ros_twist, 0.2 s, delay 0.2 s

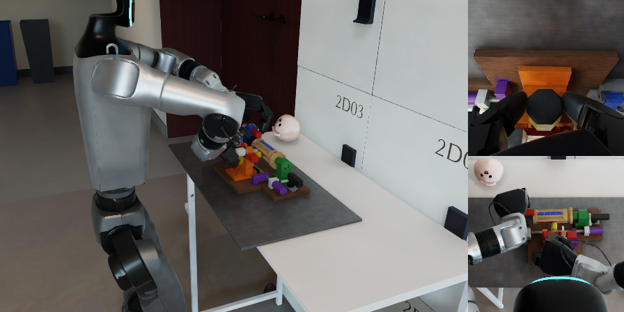R 276 17 60, 59 2 -81, -6 100 -2, 33, tips -16 64 128, -16 105 125, -50 44 59. L 373 93 96, 14 -25 -96, 99 5 14, 31, tips 10 63 124, 11 102 130, 46 41 54. Camera -90 -920 514, 34 85 -40, 93 -37 1

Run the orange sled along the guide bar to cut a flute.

right_twist: {linear: {x: 0.000, y: 0.006, z: 0.000}, angular: {x: -0.01, y: 0.00, z: 0.01}}
right_gripper: {position: 0.000}
right_thumb: {thumb_x: 0.000, thumb_y: 0.000, thumb_z: 0.000}
right_index: {index_x: 0.000, index_y: 0.000, index_z: 0.000}
right_middle: {middle_x: 0.000, middle_y: 0.000, middle_z: 0.000}
left_twist: {linear: {x: 0.000, y: 0.000, z: 0.000}, angular: {x: 0.00, y: 0.00, z: 0.00}}
left_gripper: {position: 0.036}
left_thumb: {thumb_x: 0.000, thumb_y: 0.000, thumb_z: 0.000}
left_index: {index_x: 0.000, index_y: 0.000, index_z: 0.000}
left_middle: {middle_x: 0.000, middle_y: 0.000, middle_z: 0.000}
